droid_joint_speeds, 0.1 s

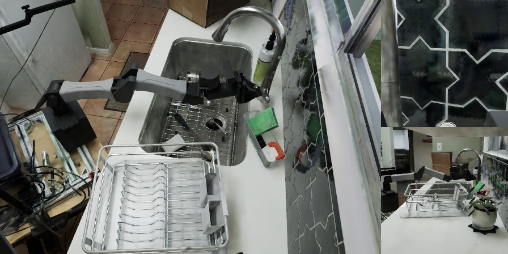R joints -36 174 155 28 -8 1, 645 -441 368, 87 -47 15, -48 -88 0, 30. Camera 36 -862 1093, 34 48 -81, 82 -57 0

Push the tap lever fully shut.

[0.00, 0.00, 0.00, 0.00, 0.00, 0.00, 0.61]
